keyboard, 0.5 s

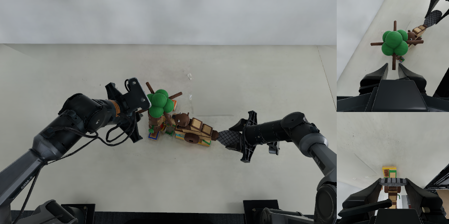R 208 746 244, -53 84 15, -28 -1 -96, 56. L -92 606 278, 31 86 40, 47 24 -85, 24. Camera 849, 0 91 42, 100 0 0

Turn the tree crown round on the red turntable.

R> a16 r29 w5 k2 l8 x3 L> d3 f8 w4
